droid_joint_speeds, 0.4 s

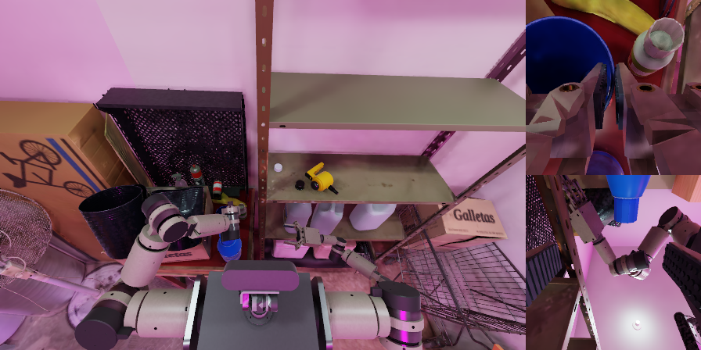R joints 124 -68 25 65 -13 62 54, 337 -116 199, 0 96 27, -100 0 0, 75. L joints -53 117 52 -91 -133 38 -92, 468 147 147, 44 10 -89, 20 -98 -1, 7. Camera -69 10 1147, 62 -2 -78, 1 -100 3

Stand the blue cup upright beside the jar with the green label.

[0.00, 0.00, 0.00, 0.00, 0.00, 0.00, 0.00, 0.00, 0.04, -0.05, -0.04, -0.01, 0.13, 0.04, -0.07, 1.00]
